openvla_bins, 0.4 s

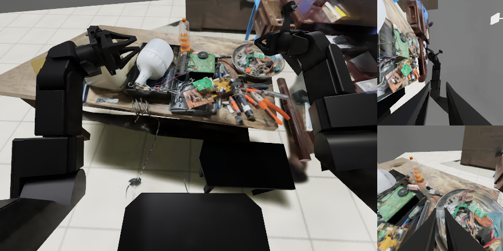R 259 -309 563, -49 -45 75, 87 -35 36, 14. L -147 -218 410, 92 -36 14, -1 -39 -92, 28. Base. Camera 475, 0 -50 -86

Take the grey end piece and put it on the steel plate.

160 124 164 104 161 141 24 129 128 128 128 128 128 76 128 128 128
